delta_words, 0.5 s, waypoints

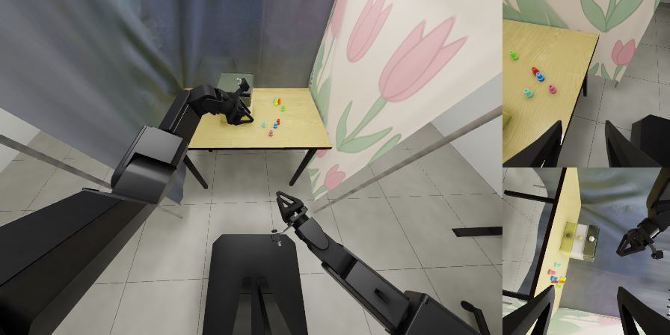R 102 481 152, -55 12 82, -17 -99 2, 59. L -6 379 447, 76 60 23, 29 1 -96, 40. Base. Camera 672, 0 87 49, 100 0 0

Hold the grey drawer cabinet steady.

R away 1 tipaway 0 open 1 L left 1 ccw 1 close 1 B524507500
